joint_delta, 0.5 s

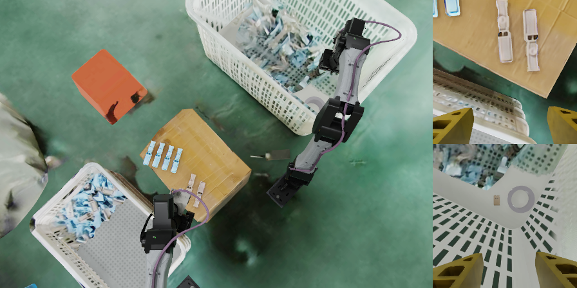R joints -63 108 101 -69 -1 -3, 185 -674 451, 12 -21 -97, -87 -50 0, 41. L joints -45 82 58 -43 8 18, 213 68 397, 17 -36 -92, -90 -43 1, 60. Camera 82 20 1506, 18 -18 -97, -71 -70 0

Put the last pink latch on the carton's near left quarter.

done
